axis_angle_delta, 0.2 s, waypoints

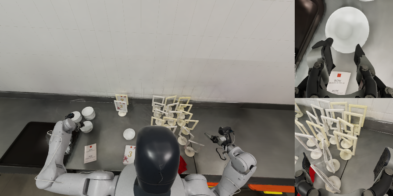R 356 -444 346, 90 37 -25, 38 -93 -3, 121. L 450 606 134, 46 3 -89, 49 -84 23, 35. Camera -60 35 1157, 65 -1 -76, 3 -100 3

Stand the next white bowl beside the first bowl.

left position: 0.1 0.7 -0.5; rotation: -0.36 0.21 -0.91 0.1; gripper: 3.6
